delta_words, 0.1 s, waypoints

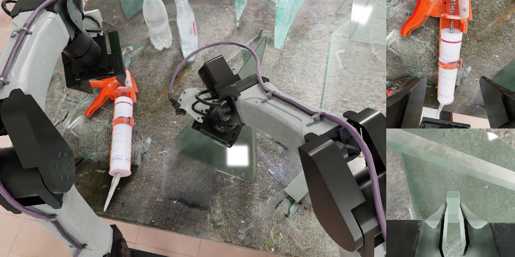R 3 682 332, -34 92 18, 41 -2 91, 16. L -257 554 425, -2 94 33, 99 -3 16, 75. Camera 709, -9 88 47, 100 10 0

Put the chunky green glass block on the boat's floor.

R right 2 down 7 near 2 tipnear 1 ccw 1 tipleft 1 close 15 L right 0 tipnear 1 open 1
